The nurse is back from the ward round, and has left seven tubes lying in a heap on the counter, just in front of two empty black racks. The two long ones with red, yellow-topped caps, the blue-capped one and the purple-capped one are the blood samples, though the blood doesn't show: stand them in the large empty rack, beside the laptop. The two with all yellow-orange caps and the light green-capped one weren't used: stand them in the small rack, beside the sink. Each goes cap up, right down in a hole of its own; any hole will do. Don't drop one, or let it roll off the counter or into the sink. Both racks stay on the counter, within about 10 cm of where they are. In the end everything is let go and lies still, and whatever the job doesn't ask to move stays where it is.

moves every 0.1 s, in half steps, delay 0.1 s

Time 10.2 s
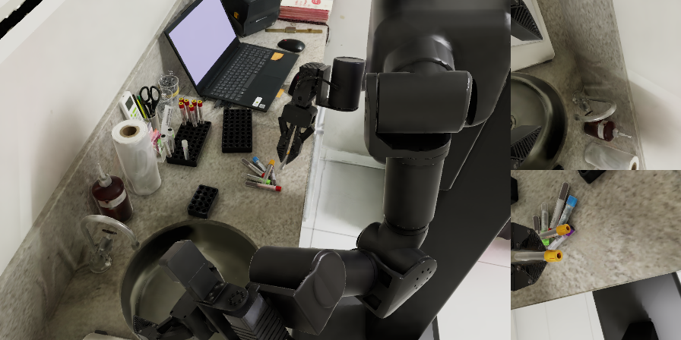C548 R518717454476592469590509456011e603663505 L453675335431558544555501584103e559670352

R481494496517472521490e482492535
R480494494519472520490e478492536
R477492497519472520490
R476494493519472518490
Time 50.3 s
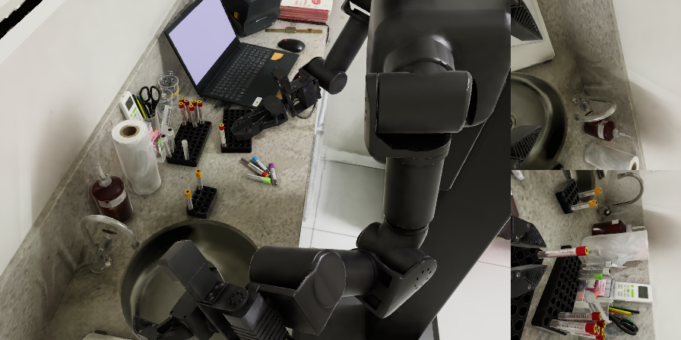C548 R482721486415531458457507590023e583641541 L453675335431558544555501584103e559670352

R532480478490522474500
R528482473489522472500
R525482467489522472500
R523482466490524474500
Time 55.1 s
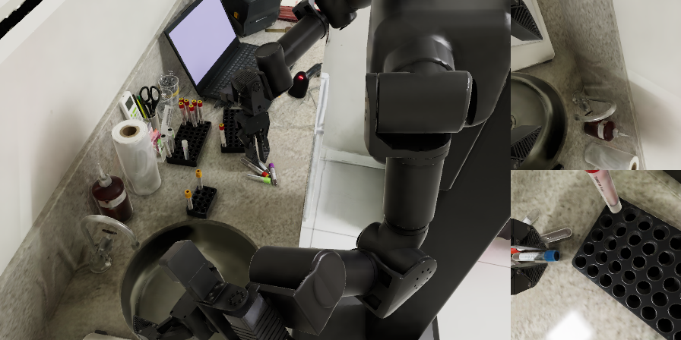C548 R501731465515596478582500557018e554645533 L453675335431558544555501584103e559670352

R503506497e489488505
R499502504
R499498502500500500481
R500500502500500500482
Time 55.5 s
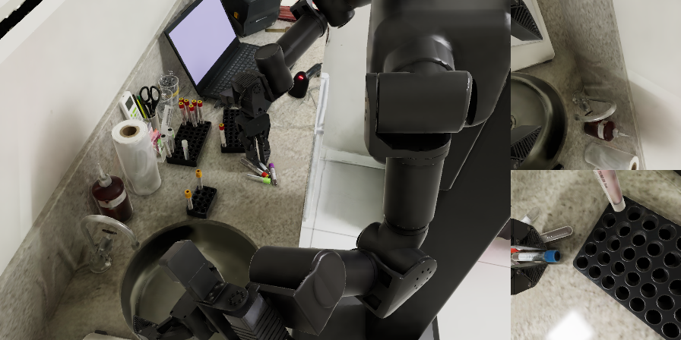C548 R502732464516596478582500558015e553643534 L453675335431558544555501584103e559670352

R500500502500500500488
R500498502500500500489e491488506
R500488502500500500489e490484509
R500480502
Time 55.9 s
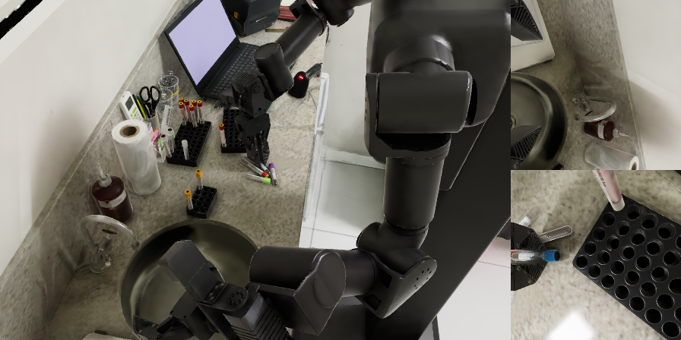C548 R502732464516596478582500557011e552643534 L453675335431558544555501584103e559670352

R500462498
R500450498
R496442499
R498440499
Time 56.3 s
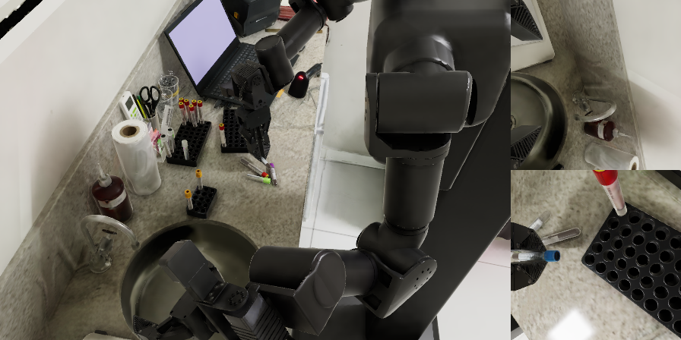C548 R502726465516596478582499558011e552640536 L453675335431558544555501584103e559670352

R498462499
R496486499e491486506
Re493490504
hold
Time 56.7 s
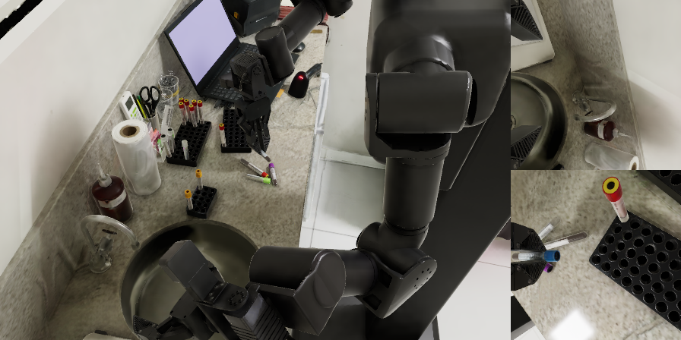C548 R502718465516596478582500558011e551637538 L453675335431558544555501584103e559670352

hold
hold
R499496504503496512490
R494492510506494525490
R497490513509492531490
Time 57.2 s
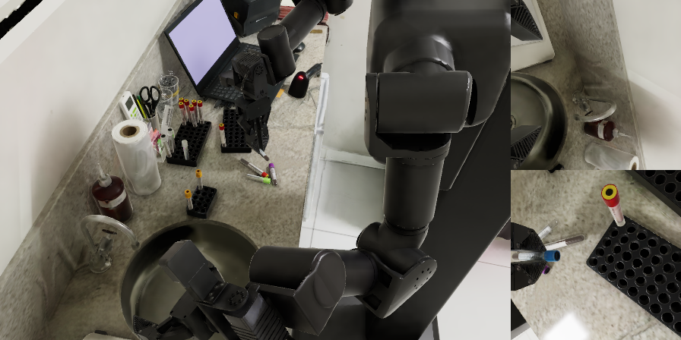C548 R501718465512597479581502558011e552636539 L453675335431558544555501584103e559670352

R501492514511490530490
R501492514511490530490
R500492516511490530490
R498492519513488530490
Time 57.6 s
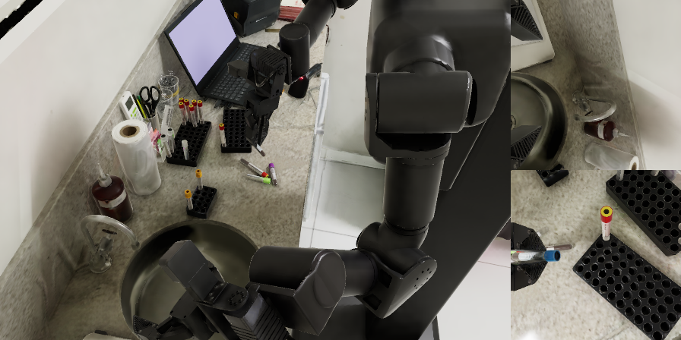C548 R498715469486598489574518565011e558634543 L453675335431558544555501584103e559670352

R497494521515488529490
R495494522517488529490
R495494524517488527490
R494496526519490526490
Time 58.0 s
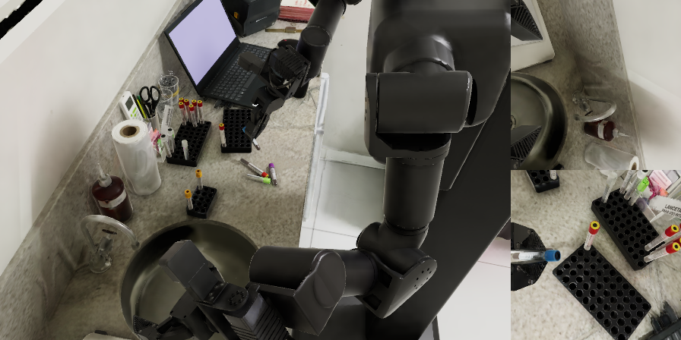C548 R494713474464593498563526574011e563633545 L453675335431558544555501584103e559670352

R490496529521490526490
R490500529520490524490
R486500536523492525490
R485502539524494525490
